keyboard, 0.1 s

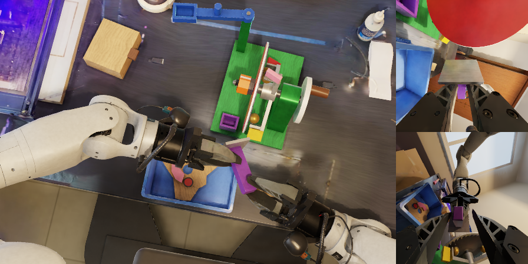R 97 908 114, -87 -14 47, 27 -94 21, 49. L 71 919 163, 95 22 -21, 27 -94 23, 18. Camera 1068, 0 97 23, 100 0 0

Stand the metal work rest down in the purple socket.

R> d10 r1 s4 L> x18
